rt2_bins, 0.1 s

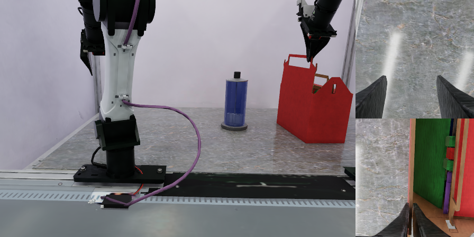R 316 -217 267, 57 7 -82, 8 -100 -3, 2. L 259 424 228, 62 17 -77, 25 -97 -1, 44. Camera -551 157 300, 96 4 -26, 4 -100 0

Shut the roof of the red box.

0 128 126 128 127 128 128 255 128 128 128 128 128 128 124
